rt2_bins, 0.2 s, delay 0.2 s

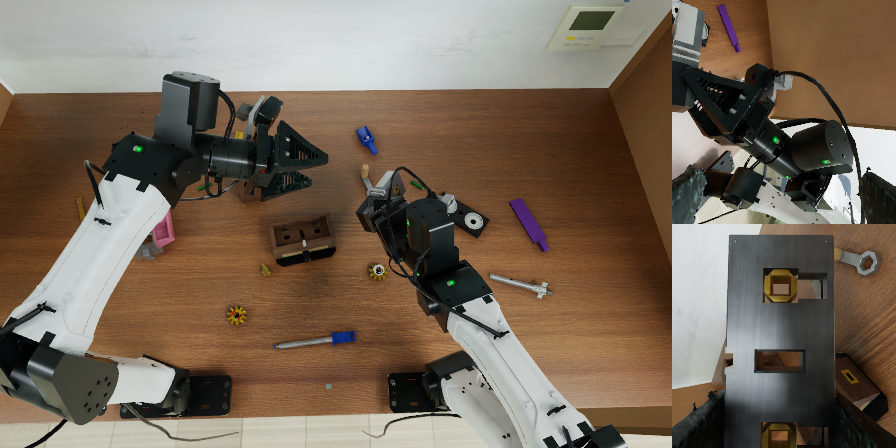R 301 -134 194, 78 34 -52, -38 -40 -83, 50. L 288 -13 358, 5 -94 -33, -11 -33 94, 79. Camera -46 -36 878, 43 -2 -90, -2 -100 2

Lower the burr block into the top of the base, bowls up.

0 124 135 143 152 113 126 233 128 127 127 128 129 127 42
